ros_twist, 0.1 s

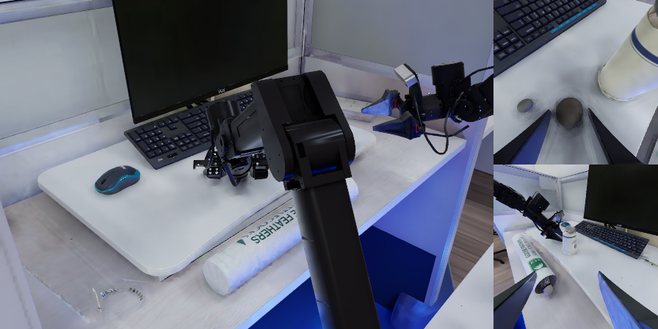R 342 -236 109, 66 73 -17, 75 -67 1, 87. L 497 24 19, 51 -53 -67, -72 -70 0, 53. Camera -117 614 516, 62 -62 -49, -71 -70 0

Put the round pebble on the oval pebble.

right_twist: {linear: {x: 0.000, y: 0.000, z: 0.000}, angular: {x: 0.00, y: 0.00, z: 0.00}}
right_gripper: {position: 0.088}
left_twist: {linear: {x: 0.004, y: -0.009, z: -0.004}, angular: {x: 0.00, y: 0.00, z: 0.00}}
left_gripper: {position: 0.053}
